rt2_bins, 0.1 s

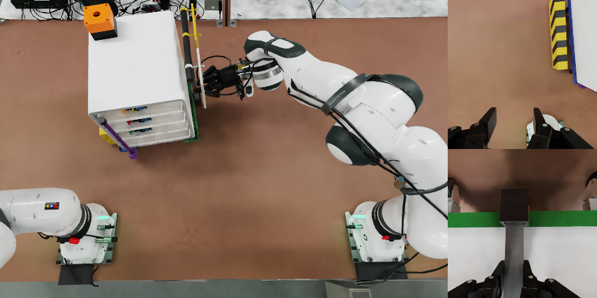R 490 127 162, -9 93 -36, -99 -11 -2, 25. L 298 654 476, -1 0 -100, 3 -100 0, 50. Camera -98 20 1039, 36 0 -93, -1 -100 -1

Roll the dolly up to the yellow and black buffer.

0 128 128 128 128 128 128 254 128 128 128 128 128 128 112
